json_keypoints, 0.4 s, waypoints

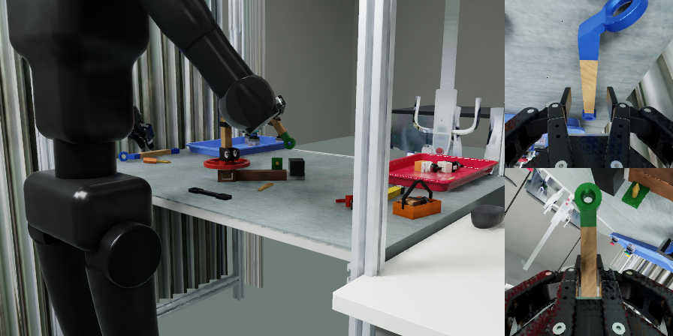R 463 -101 173, 92 31 -24, -40 73 -56, 19. L 466 497 46, 52 7 -85, -13 99 0, 44. Camera -503 -952 289, 71 68 -19, 69 -72 -1
{"right": {"points": [352.8, -138.8, 202.3, 470.7, -115.4, 184.2, 455.3, -87.0, 162.4]}, "left": {"points": [402.9, 489.1, 148.2, 461.6, 528.8, 46.2, 469.9, 465.6, 46.4]}}

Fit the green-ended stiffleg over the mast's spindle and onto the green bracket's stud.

{"right": {"points": [345.3, -114.4, 196.7, 459.5, -84.3, 173.1, 451.4, -69.4, 161.8]}, "left": {"points": [402.9, 489.1, 148.4, 461.6, 528.8, 46.4, 470.0, 465.4, 46.6]}}
